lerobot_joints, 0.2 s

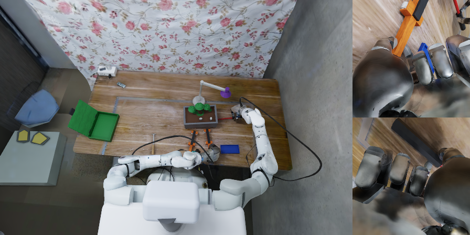R joints -19 -54 -40 -65 -43 19 32, 627 -402 23, -10 14 -99, -100 -2 10, 18, tips 32 -144 243, 32 -172 242, 29 -143 144, 51 -139 138, 63 -148 117. L joints 21 18 84 -102 103 -16 -34, 368 -224 14, 64 7 -76, 19 -98 7, 13, tips -40 157 226, -39 181 226, -14 157 133, 6 159 130, 24 168 117. Camera -83 -30 1392, 45 3 -89, 4 -100 -1
{"right_j1.pos": -18.5, "right_j2.pos": -53.7, "right_j3.pos": -40.2, "right_j4.pos": -64.9, "right_j5.pos": -43.4, "right_j6.pos": 19.4, "right_j7.pos": 31.5, "right_grip.pos": 19, "right_thumb_x.pos": 32.5, "right_thumb_y.pos": -144.3, "right_thumb_z.pos": 242.5, "right_index_x.pos": 31.5, "right_index_y.pos": -172.3, "right_index_z.pos": 242.1, "right_middle_x.pos": 28.7, "right_middle_y.pos": -142.7, "right_middle_z.pos": 144.4, "right_ring_x.pos": 50.8, "right_ring_y.pos": -139.0, "right_ring_z.pos": 138.1, "right_little_x.pos": 63.1, "right_little_y.pos": -148.5, "right_little_z.pos": 117.5, "left_j1.pos": 21.3, "left_j2.pos": 18.1, "left_j3.pos": 84.2, "left_j4.pos": -102.3, "left_j5.pos": 103.2, "left_j6.pos": -15.5, "left_j7.pos": -34.2, "left_grip.pos": 14, "left_thumb_x.pos": -39.6, "left_thumb_y.pos": 157.4, "left_thumb_z.pos": 225.7, "left_index_x.pos": -39.4, "left_index_y.pos": 181.3, "left_index_z.pos": 226.4, "left_middle_x.pos": -14.0, "left_middle_y.pos": 157.1, "left_middle_z.pos": 132.9, "left_ring_x.pos": 5.7, "left_ring_y.pos": 159.3, "left_ring_z.pos": 130.0, "left_little_x.pos": 23.5, "left_little_y.pos": 167.9, "left_little_z.pos": 116.6}

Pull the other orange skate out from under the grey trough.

{"right_j1.pos": -20.3, "right_j2.pos": -55.5, "right_j3.pos": -40.3, "right_j4.pos": -73.6, "right_j5.pos": -46.9, "right_j6.pos": 12.6, "right_j7.pos": 36.6, "right_grip.pos": 0, "right_thumb_x.pos": 32.4, "right_thumb_y.pos": -144.2, "right_thumb_z.pos": 242.5, "right_index_x.pos": 31.6, "right_index_y.pos": -172.0, "right_index_z.pos": 242.0, "right_middle_x.pos": 28.7, "right_middle_y.pos": -142.7, "right_middle_z.pos": 144.4, "right_ring_x.pos": 50.8, "right_ring_y.pos": -139.0, "right_ring_z.pos": 138.1, "right_little_x.pos": 63.1, "right_little_y.pos": -148.6, "right_little_z.pos": 117.4, "left_j1.pos": 21.6, "left_j2.pos": 18.2, "left_j3.pos": 84.4, "left_j4.pos": -102.9, "left_j5.pos": 103.7, "left_j6.pos": -15.1, "left_j7.pos": -34.5, "left_grip.pos": 0, "left_thumb_x.pos": -39.8, "left_thumb_y.pos": 157.0, "left_thumb_z.pos": 225.8, "left_index_x.pos": -39.4, "left_index_y.pos": 181.5, "left_index_z.pos": 226.4, "left_middle_x.pos": -14.0, "left_middle_y.pos": 157.1, "left_middle_z.pos": 132.9, "left_ring_x.pos": 5.7, "left_ring_y.pos": 159.3, "left_ring_z.pos": 130.0, "left_little_x.pos": 23.5, "left_little_y.pos": 167.9, "left_little_z.pos": 116.6}
